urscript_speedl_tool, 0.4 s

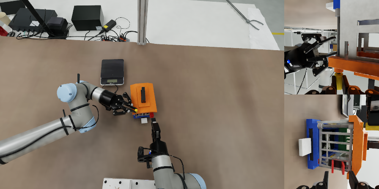R 77 628 118, -9 37 92, -5 -93 37, 36. L -20 584 169, 92 0 -40, 40 0 92, 13. Camera 725, 3 92 40, 100 -3 0

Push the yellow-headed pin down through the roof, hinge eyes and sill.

speedl(in_tool([0.000, 0.000, 0.000, 0.00, 0.00, 0.00]), a=5) # right
rq_move(150) # right
speedl(in_tool([0.008, -0.001, -0.001, -0.01, 0.00, 0.00]), a=5) # left
rq_move(254) # left
